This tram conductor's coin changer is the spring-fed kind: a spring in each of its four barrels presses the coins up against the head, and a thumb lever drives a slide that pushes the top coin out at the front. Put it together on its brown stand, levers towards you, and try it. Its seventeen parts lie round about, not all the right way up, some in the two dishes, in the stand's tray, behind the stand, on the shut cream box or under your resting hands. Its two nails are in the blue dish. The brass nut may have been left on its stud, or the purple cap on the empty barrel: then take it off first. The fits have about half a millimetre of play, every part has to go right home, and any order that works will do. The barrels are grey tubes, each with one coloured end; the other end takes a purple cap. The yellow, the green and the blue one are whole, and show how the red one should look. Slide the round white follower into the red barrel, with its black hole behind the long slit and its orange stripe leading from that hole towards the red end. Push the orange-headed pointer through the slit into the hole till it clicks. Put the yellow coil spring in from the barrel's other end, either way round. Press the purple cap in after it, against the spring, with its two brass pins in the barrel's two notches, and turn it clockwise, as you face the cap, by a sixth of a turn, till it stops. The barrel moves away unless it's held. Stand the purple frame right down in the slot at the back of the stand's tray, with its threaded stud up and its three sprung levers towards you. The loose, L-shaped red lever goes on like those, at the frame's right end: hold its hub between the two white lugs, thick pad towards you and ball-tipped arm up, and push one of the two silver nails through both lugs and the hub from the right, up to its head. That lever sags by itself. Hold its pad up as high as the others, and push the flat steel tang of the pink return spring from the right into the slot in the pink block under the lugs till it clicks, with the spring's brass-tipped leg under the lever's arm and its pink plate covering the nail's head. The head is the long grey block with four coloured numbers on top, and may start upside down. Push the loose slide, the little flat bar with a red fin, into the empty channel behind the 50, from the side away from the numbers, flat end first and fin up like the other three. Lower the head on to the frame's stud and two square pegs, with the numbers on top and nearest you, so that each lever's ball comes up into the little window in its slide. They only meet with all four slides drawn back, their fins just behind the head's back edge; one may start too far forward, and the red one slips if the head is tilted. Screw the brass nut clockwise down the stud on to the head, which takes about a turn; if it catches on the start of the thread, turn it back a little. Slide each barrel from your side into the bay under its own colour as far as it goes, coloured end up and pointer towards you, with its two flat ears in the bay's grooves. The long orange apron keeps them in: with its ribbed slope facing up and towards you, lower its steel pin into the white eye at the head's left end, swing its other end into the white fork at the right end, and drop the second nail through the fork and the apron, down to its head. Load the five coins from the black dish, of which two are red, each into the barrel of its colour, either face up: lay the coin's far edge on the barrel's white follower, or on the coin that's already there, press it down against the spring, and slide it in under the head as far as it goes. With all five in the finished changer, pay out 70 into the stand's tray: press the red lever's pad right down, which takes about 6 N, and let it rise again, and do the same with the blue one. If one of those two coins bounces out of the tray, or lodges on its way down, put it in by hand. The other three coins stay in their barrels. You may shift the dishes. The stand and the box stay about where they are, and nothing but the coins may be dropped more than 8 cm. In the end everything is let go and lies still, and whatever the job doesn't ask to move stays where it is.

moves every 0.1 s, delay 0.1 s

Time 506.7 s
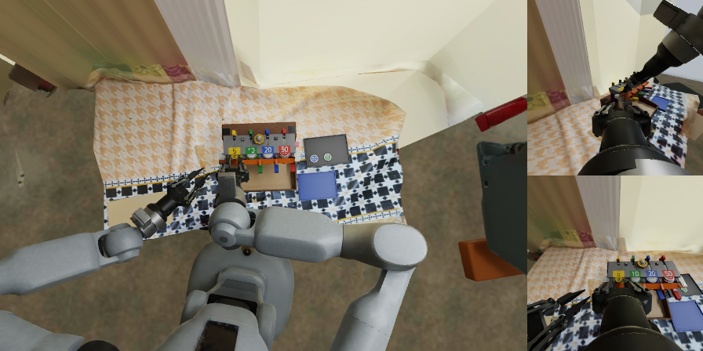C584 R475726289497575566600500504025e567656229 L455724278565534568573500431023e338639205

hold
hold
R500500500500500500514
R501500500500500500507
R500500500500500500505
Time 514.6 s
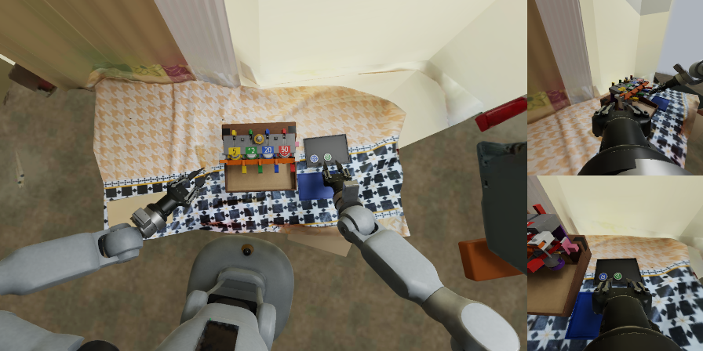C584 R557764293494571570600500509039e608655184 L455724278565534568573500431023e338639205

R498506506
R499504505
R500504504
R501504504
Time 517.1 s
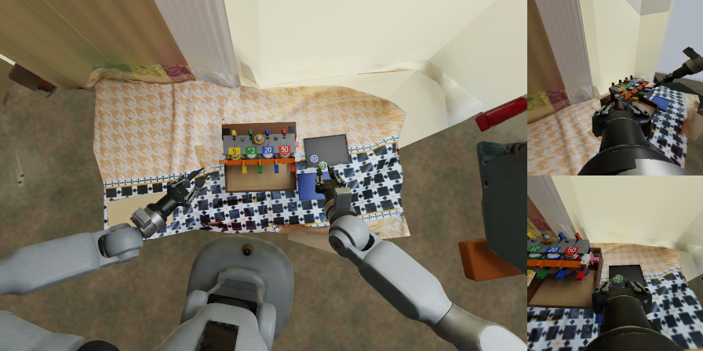C584 R544738281496573569600499506027e611650177 L455724278565534568573500431023e338639205

R453457474499499501490
R450466480499499500490
R439481486498499500490
R431491490497499501490e473524559
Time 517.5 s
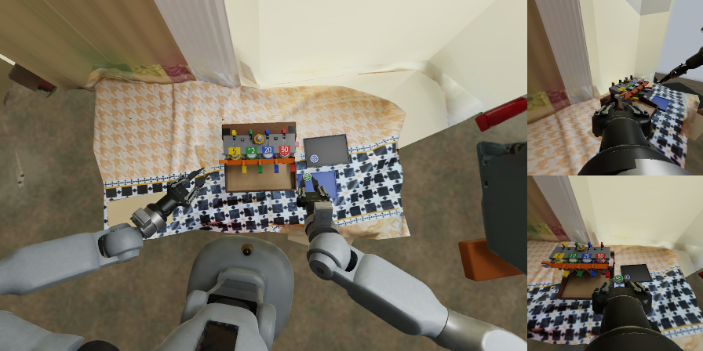C584 R526725272498575566600499504027e607651185 L455724278565534568573500431023e338639205

R430497496497498501490e464529563
R433499501497499501490
R446498517498500500490
R455498531498500500490
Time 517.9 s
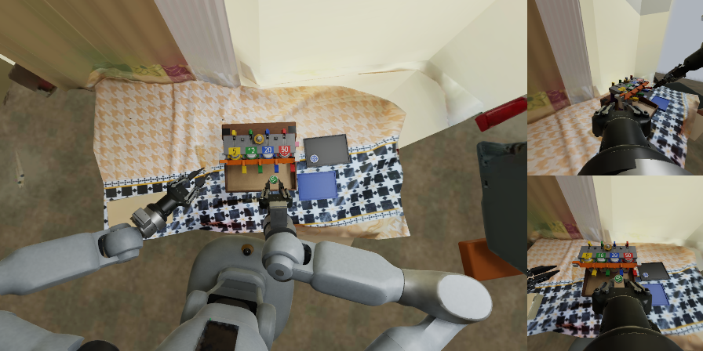C584 R500725272496578562600500506027e593658207 L455724278565534568573500431023e338639205

R470498534
R478497531499501500490
R486498522e482485519
R490497517e487481515
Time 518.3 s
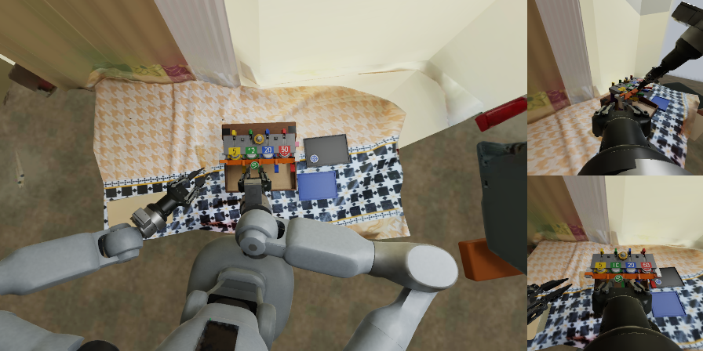C584 R489725283497580560600501504027e582658219 L455724278565534568573500431023e338639205

R497498508
hold
hold
hold
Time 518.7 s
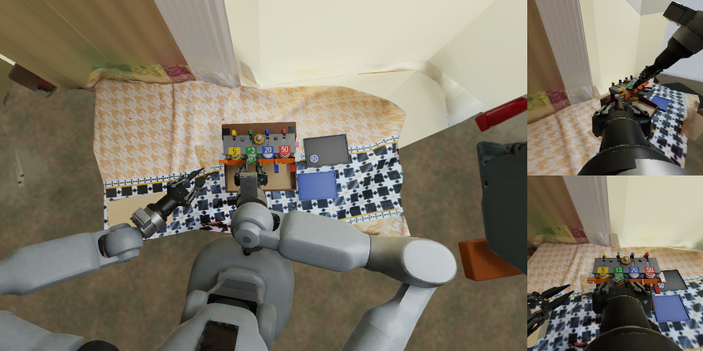C584 R488724285497579561600500504027e579655221 L455724278565534568573500431023e338639205

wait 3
R500503502
R500506503
R500505503
R500504503502500500490e498489503
R500502506505500500490e498488504
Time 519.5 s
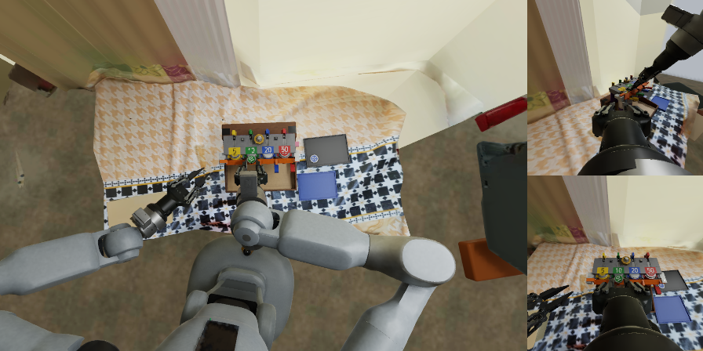C584 R488726287497579562600501504027e579654222 L455724278565534568573500431023e338639205

R502501505505500499490
R500502503506500500490
R499501504509500500490
R499501502507499500490e499497501
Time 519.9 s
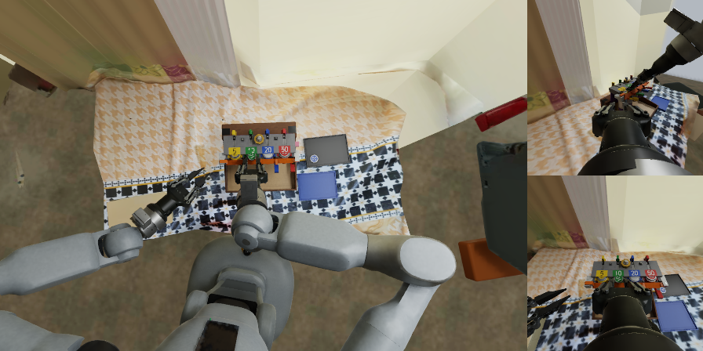C584 R489726290498571570600500503027e579652222 L455724278565534568573500431023e338639205

Re499494502
hold
hold
hold
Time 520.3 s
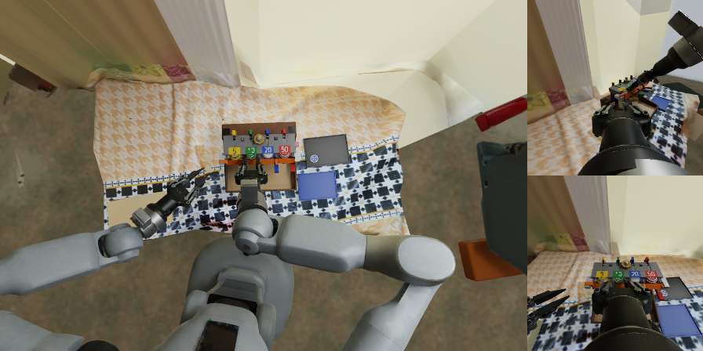C584 R488726290497570572600500504027e578652223 L455724278565534568573500431023e338639205

R500501500500500500514
R500501500500500500507
R500500500500500500505
hold
hold
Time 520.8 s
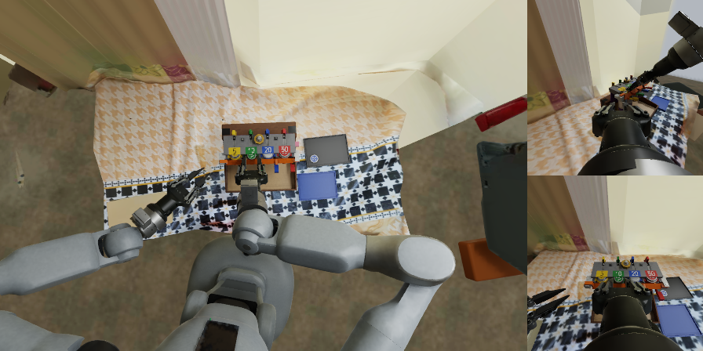C584 R488726290497570572600500504034e579652223 L455724278565534568573500431023e338639205

hold
R499499494
R500499490
R500500491
R501501492
R501501492e499491502
